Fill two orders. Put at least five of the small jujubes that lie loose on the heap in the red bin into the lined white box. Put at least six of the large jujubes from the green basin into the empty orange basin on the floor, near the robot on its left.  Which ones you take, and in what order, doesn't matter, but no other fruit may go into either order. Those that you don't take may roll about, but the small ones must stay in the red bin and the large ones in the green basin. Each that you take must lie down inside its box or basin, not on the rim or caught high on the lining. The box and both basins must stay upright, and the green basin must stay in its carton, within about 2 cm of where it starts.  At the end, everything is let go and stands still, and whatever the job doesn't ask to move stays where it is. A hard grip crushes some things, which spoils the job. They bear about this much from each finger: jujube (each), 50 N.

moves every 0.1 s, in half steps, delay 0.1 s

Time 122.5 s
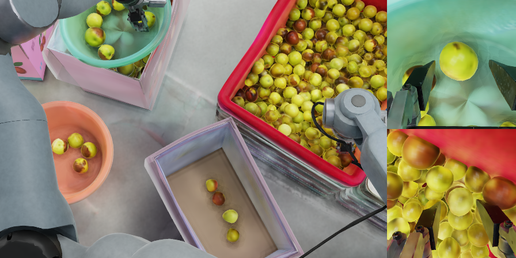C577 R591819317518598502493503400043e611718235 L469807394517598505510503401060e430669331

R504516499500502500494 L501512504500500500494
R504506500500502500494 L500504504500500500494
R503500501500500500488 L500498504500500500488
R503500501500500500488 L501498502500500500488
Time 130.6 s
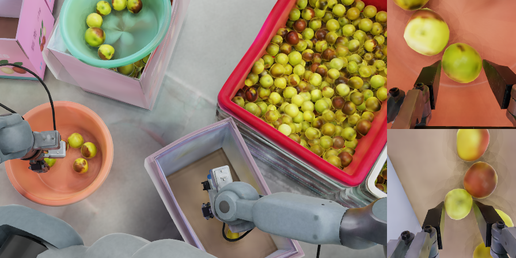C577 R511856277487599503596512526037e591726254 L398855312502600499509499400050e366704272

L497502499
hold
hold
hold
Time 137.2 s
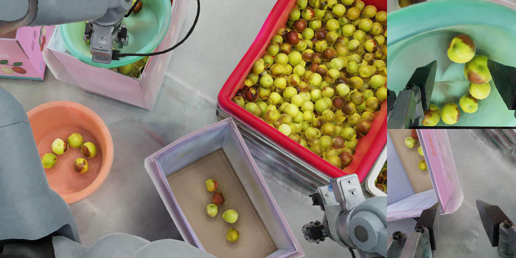C577 R562784262487599503596512526043e621645216 L445799373485599507402484507056e424651326

L491550503
L492538503
L495526508
L496522506
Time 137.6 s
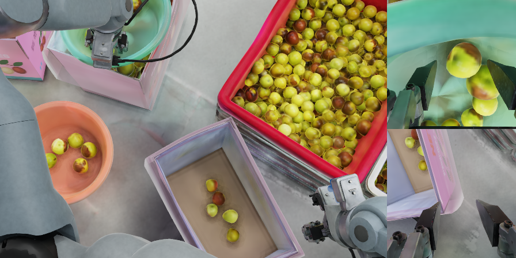C577 R562784262487599503596512526043e621645216 L444808373484598507402483508056e427657328

L498512505500500500494
L499504503500500500494
L501498502500500500488
L500498500500500500488
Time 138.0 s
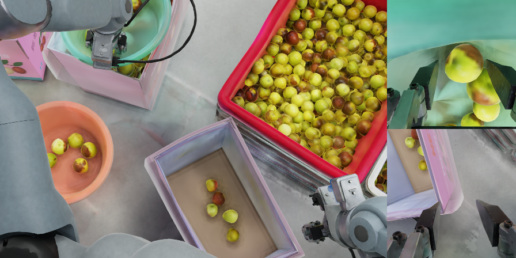C577 R562784262487599503596512526043e621645216 L443811373484598507402483508052e427659329

L500500500500500500488
L501500502502500499488
L501500502502500499488
L501500502500500500494
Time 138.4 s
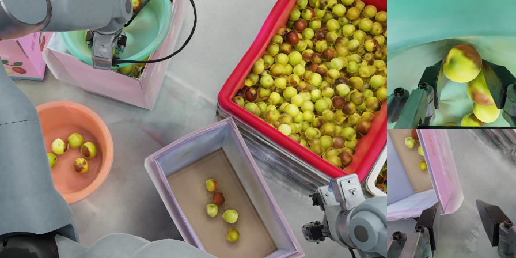C577 R562784262487599503596512526043e621645216 L443811373484598507402483508041e427659329

L501500502500500500494
L504480499500500500494
L507462495500500500504
L509432495
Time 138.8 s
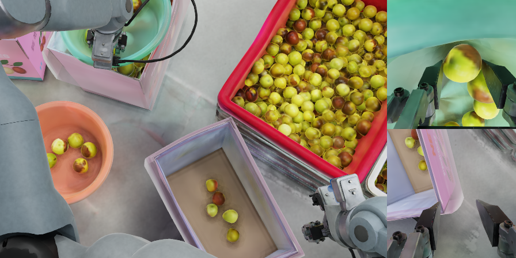C577 R562784262487599503596512526043e621645216 L444808373484598508402483508041e427657328

L507416491
L509430495e473456478
L505456496e477474485
L500482494
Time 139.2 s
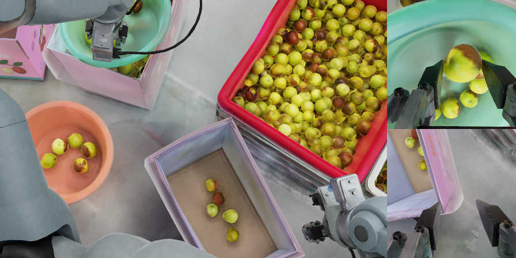C577 R562784262487599503596512526043e621645216 L446795373484598508402483507041e423648325

L499494498
L497500497
L497500497
L497500497
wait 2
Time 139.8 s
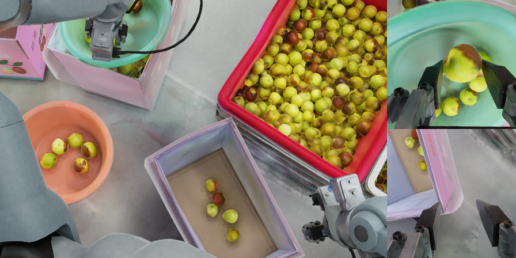C577 R562784262487599503596512526043e621645216 L446793372484598508402483508041e422647324

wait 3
L493484494
L488468490500498500500
L470448471500494500500
L459436451498494501500
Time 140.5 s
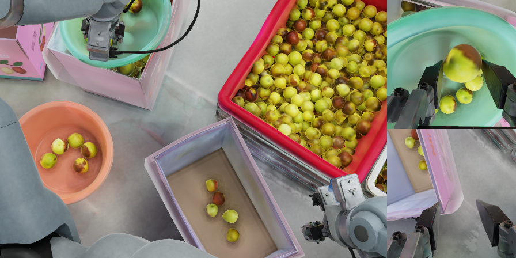C577 R562784262487599503596512526043e621645216 L444789370484598507402483507041e419644322

L457452441498494501500
L464474437
L467488440498496501500
L467496440498496501500
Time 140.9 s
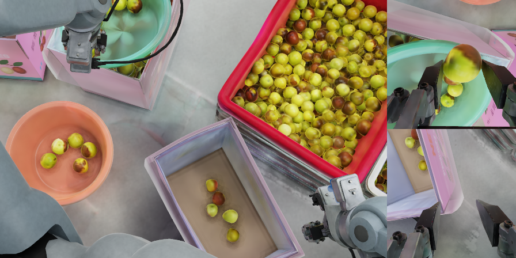C577 R562784262487599503596512526043e621645216 L436781359483598505402483503041e408637313

L467500440500494500500e449498466
L466506438e450502467
L471512438497496499500
L470516436
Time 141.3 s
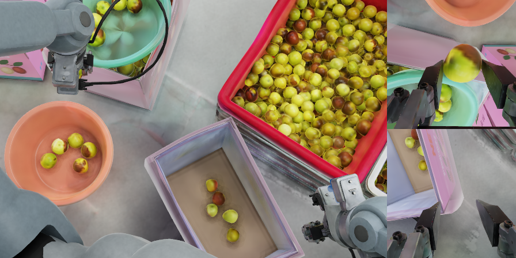C577 R562784262487599503596512526043e621645216 L429781347483598504402483500041e399636307

L469518439498496501500
L471522440498494501500
L470528443
L470530443498496501500
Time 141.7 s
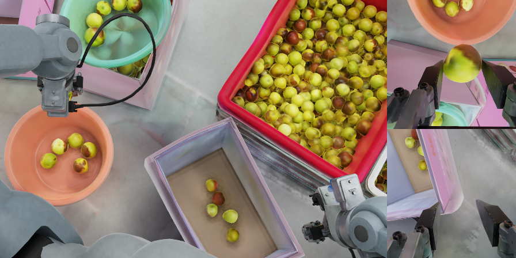C577 R562784262487599503596512526043e621645216 L423785336482598503402482497041e393638303

L474534441497494499500e472520487
L474538446e472526489
L474538446498494501500
L475540450498494501500
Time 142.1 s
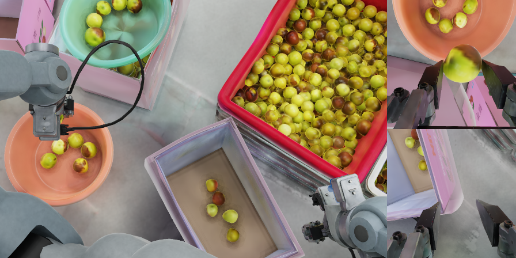C577 R562784262487599503596512526043e621645216 L418792325482598502402482494041e388642301

L474546448
L474546448498496501500
L478550451
L478556459497496499500
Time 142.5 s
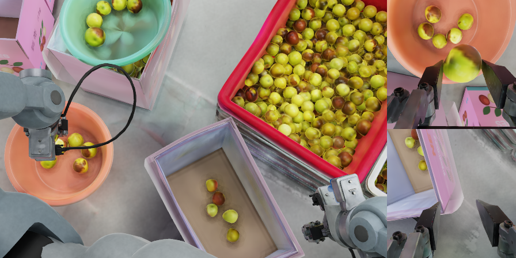C577 R562784262487599503596512526043e621645216 L413800317482598501402482492041e385646301

L481556460
L481558473
L484564474
L485562476
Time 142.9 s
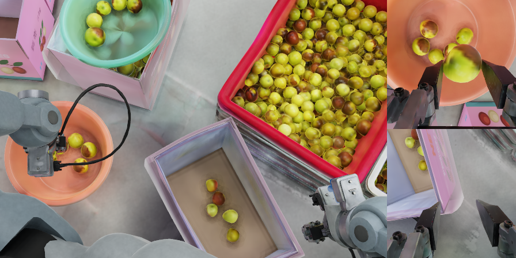C577 R562784262487599503596512526043e621645216 L410812309483598500402483491041e380659300

L486564480
L488568485
L488566485
L491568488
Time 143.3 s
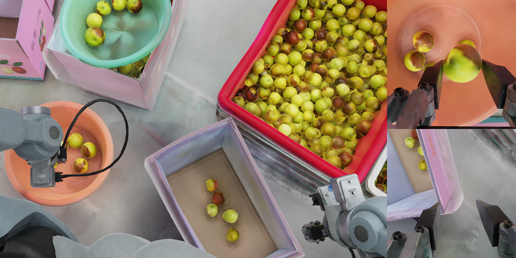C577 R562784262487599503596512526043e621645216 L408825305483598500402483490041e377672299

L490572489
L487568488
L488564492
L492560496
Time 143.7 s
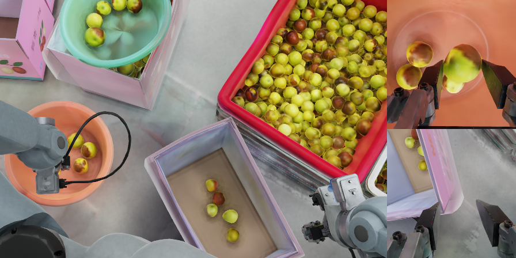C577 R562784262487599503596512526043e621645216 L407839303483598500402483490041e387680311

L493552498e555540539
L496534500e549524533
L494526500
L494526500
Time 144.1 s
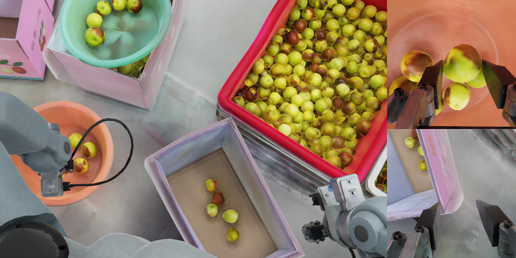C577 R562784262487599503596512526043e621645216 L406847302483598499402483490041e396687317

L496524501
L500520504e540516521
L499514503e543510525
L495510504
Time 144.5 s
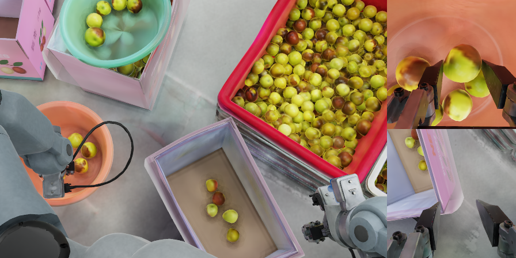C577 R562784262487599503596512526043e621645216 L406852302483598499402483490041e401690320

L494510502
L498514501
L501514502e533514513
L501512504e538510516
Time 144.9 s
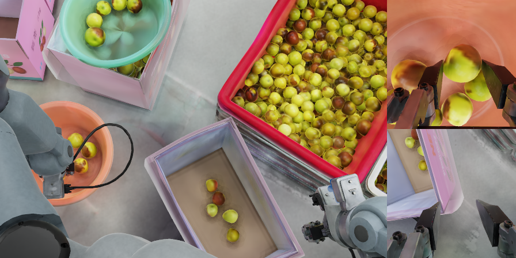C577 R562784262487599503596512526043e621645216 L406854301482598499402482490041e404692321

L498506505501502502514
L495502504501502502513
L496500501501500502510
L496500501
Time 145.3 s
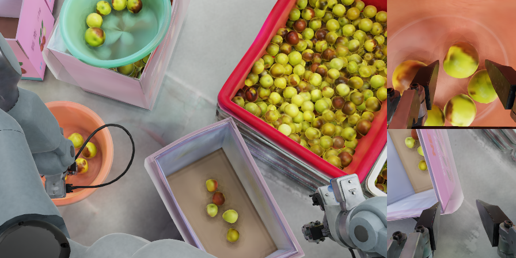C577 R562784262487599503596512526043e621645216 L406855302482598499402482490052e409693323

hold
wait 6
L500486500
L500470500
L500440500
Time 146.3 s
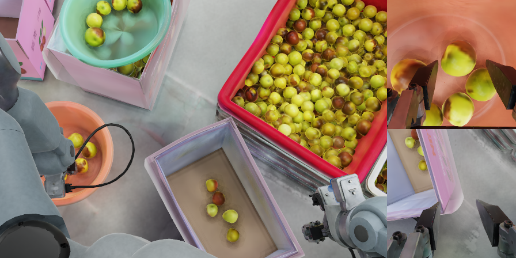C577 R562784262487599503596512526043e621645216 L406853302481598500402481490053e408691323

L502418499
L504406499
L505404496
L505404496
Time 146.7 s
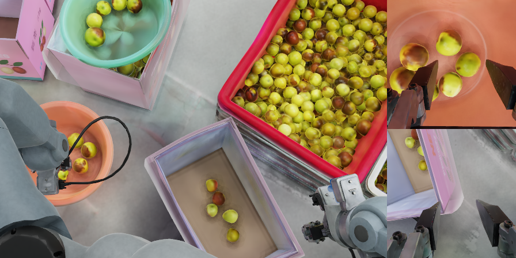C577 R562784262487599503596512526043e621645216 L405837303481598500402481490053e403676322

L505406496
L505414496
L505420496
L503442497
